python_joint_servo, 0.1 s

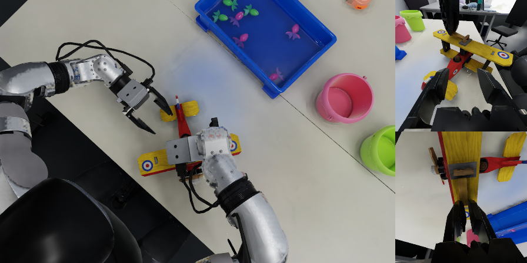R joints -95 -44 88 -11 2 25 72, 260 -54 115, 0 -2 -100, 63 78 -1, 14. L joints -45 62 -69 17 -52 -30 -56, 234 76 96, -3 -94 -34, -100 2 1, 49. Camera 192 -68 905, 10 8 -99, 65 -76 0
right.servo_j([-1.658, -0.765, 1.531, -0.195, 0.038, 0.429, 1.256])
right.gripper.move(0.014)
left.servo_j([-0.793, 1.084, -1.199, 0.301, -0.912, -0.522, -0.977])
left.gripper.move(0.049)

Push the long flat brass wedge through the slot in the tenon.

right.servo_j([-1.662, -0.766, 1.527, -0.195, 0.037, 0.433, 1.256])
right.gripper.move(0.000)
left.gripper.move(0.050)
